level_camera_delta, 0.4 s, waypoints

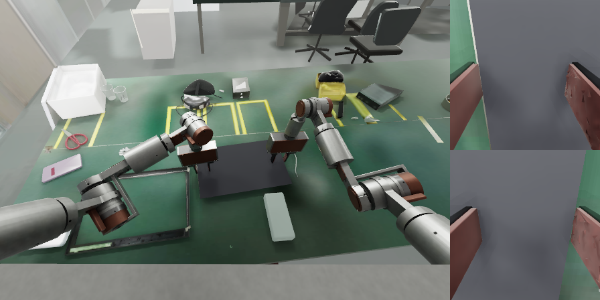R 254 738 527, -6 100 -2, 99 7 13, 52. L -96 744 475, 6 100 1, 98 -6 18, 51. Base. Camera 777, 0 79 62, 100 -1 0

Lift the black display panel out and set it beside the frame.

R499506499500500500496 L502506500500500500497 B500500500
